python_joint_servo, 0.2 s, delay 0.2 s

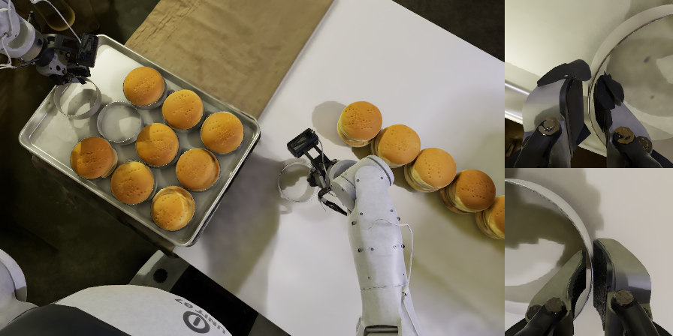R joints -37 -73 31 -62 -50 -31 59, 487 -40 -12, 14 36 -92, 94 -35 0, 4. L joints -18 -24 67 -56 48 -48 21, 353 584 62, 14 -25 -96, -87 -49 0, 3. Camera 238 -7 904, 18 11 -98, 54 -84 0
right.servo_j([-0.639, -1.281, 0.534, -1.091, -0.875, -0.539, 1.038])
right.gripper.move(0.004)
left.servo_j([-0.313, -0.411, 1.176, -0.982, 0.838, -0.841, 0.365])
left.gripper.move(0.003)

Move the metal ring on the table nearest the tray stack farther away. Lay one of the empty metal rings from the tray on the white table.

right.servo_j([-0.617, -1.247, 0.570, -1.205, -0.803, -0.513, 1.151])
right.gripper.move(0.000)
left.servo_j([-0.630, -0.314, 1.273, -1.100, 0.879, -0.958, 0.248])
left.gripper.move(0.000)
